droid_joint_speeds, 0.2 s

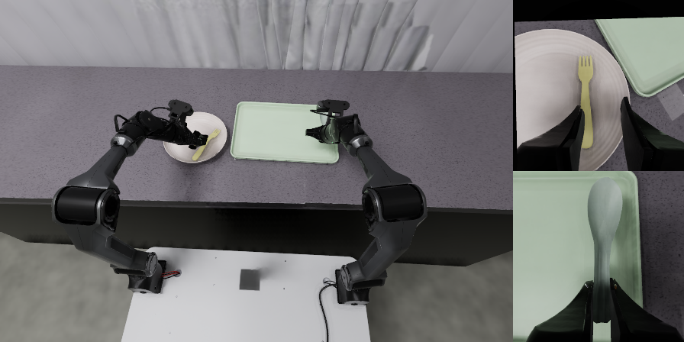R joints 10 98 -73 -4 39 14, 434 -230 63, 52 3 -85, -2 -100 -5, 14. L joints -2 90 -67 -37 47 44, 383 184 87, 44 -43 -79, -48 -85 20, 43. Camera -151 -37 800, 51 3 -86, 5 -100 -1

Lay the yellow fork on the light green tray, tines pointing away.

[0.00, 0.01, -0.02, 0.00, 0.03, 0.02, 1.00, 0.02, 0.00, -0.01, -0.03, 0.02, 0.00, 0.56]
